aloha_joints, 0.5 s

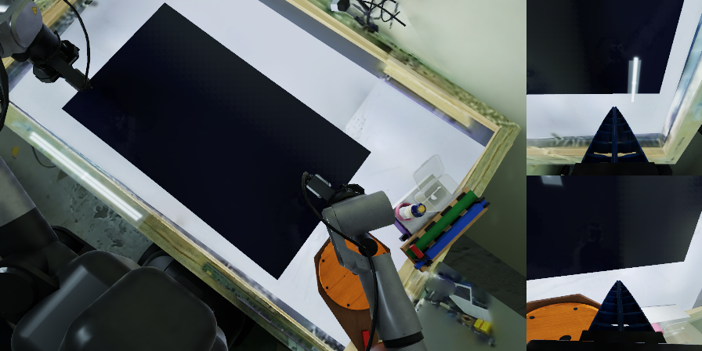R joints -98 -65 85 -95 92 -70 56, 481 -199 38, 26 0 -97, 96 -2 26, 0. L joints 62 132 23 -57 -33 -65 37, 319 616 39, 2 3 -100, -100 1 -2, 0. Camera 249 -66 927, 18 9 -98, 60 -80 4
[1.086, 2.300, 0.397, -0.988, -0.574, -1.133, 0.639, 0.00, -1.704, -1.141, 1.489, -1.650, 1.610, -1.226, 0.977, 0.00]

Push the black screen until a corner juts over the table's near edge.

[1.141, 2.318, 0.413, -0.983, -0.542, -1.112, 0.647, 0.00, -1.686, -1.126, 1.502, -1.649, 1.631, -1.202, 0.991, 0.00]
